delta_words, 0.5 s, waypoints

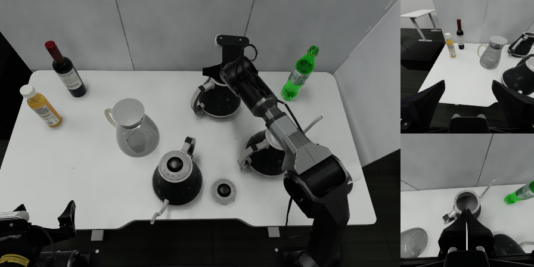R 102 609 506, 0 75 66, 100 2 -3, 0. L -315 616 115, -7 55 83, 100 -1 9, 100. Camera 850, 4 89 45, 100 -4 0

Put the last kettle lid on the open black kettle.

R left 3 down 7 near 9 tipnear 1 ccw 3 tipright 2 L right 1 tipaway 0 open 1
